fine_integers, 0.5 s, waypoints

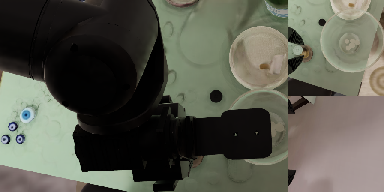R 471 -348 167, 79 19 -59, 24 -97 2, 94. L 179 -6 38, 0 0 -100, -97 -26 0, 19. Camera 183 -173 859, 6 27 -96, 21 -94 -25
47120,-34787,16715,-26946,-3417,-13754,9440,17881,-562,3810,-24881,19147,-66,1874

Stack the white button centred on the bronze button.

47120,-34787,16715,-26946,-3417,-13754,9440,17270,-1155,2975,-24874,19150,-37,1426
